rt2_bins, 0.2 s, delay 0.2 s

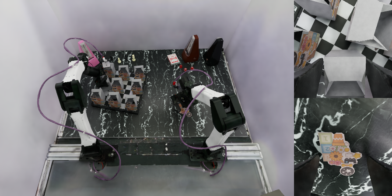R 286 -205 16, 20 10 -97, 41 -91 -1, 88. L 450 291 99, 21 -67 -71, -95 -30 1, 75. Camera -157 -3 956, 48 3 -88, 0 -100 -3

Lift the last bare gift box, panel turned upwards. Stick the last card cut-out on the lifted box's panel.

0 128 128 128 128 128 128 0 128 128 128 128 127 128 43
